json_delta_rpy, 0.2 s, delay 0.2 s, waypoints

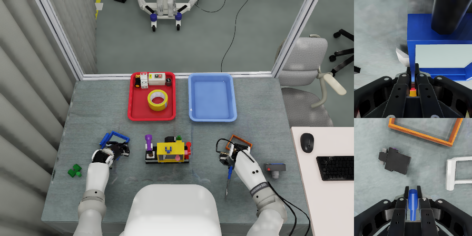R 429 -282 46, 4 -1 -100, -25 -97 -1, 16. L 552 240 22, 64 -30 -71, 42 91 0, 7. Camera -14 -23 1292, 49 0 -87, 1 -100 0

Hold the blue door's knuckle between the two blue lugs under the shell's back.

{"right": {"position": {"x": -0.1, "y": -0.1, "z": 0.0}, "rotation": {"roll": 0.1, "pitch": 0.1, "yaw": 0.0}, "grip": 0.00}, "left": {"position": {"x": -0.3, "y": -1.6, "z": 29.9}, "rotation": {"roll": 0.3, "pitch": 0.2, "yaw": -0.4}, "grip": 0.00}}
